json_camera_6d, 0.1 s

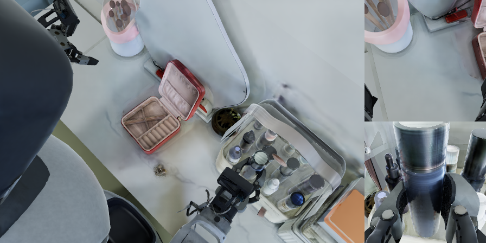R 173 106 801, 62 -73 29, 79 57 -22, 38. L -261 -216 938, 71 -16 69, 50 81 -32, 121. Camera 1021, 0 -36 -93
{"right": {"position": [0.173, 0.106, 0.801], "rotation": [0.004, -0.367, -0.930, 0.788, 0.574, -0.223], "gripper": 0.038}, "left": {"position": [-0.261, -0.216, 0.938], "rotation": [0.501, -0.568, -0.653, 0.496, 0.806, -0.321], "gripper": 0.121}}

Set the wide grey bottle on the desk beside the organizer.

{"right": {"position": [0.150, 0.133, 0.787], "rotation": [0.004, -0.364, -0.932, 0.787, 0.576, -0.221], "gripper": 0.028}, "left": {"position": [-0.261, -0.216, 0.938], "rotation": [0.501, -0.568, -0.653, 0.496, 0.806, -0.321], "gripper": 0.121}}
